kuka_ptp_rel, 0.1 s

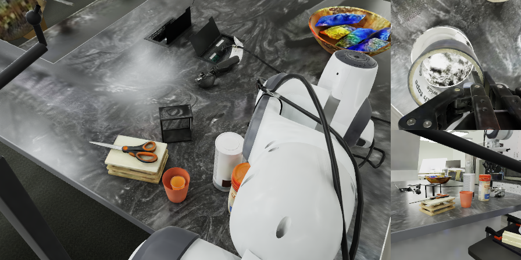R joints -4 -35 -8 -148 -5 114 38, 356 -78 166, -1 0 -100, 73 68 0, 8. Camera -195 -1 856, 63 24 -74, 37 -93 1

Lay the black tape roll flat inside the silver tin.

PTP_REL {A1 -0.12, A2 -0.02, A3 -0.18, A4 -0.63, A5 -0.17, A6 0.75, A7 -0.25}
GRIP(0.0)
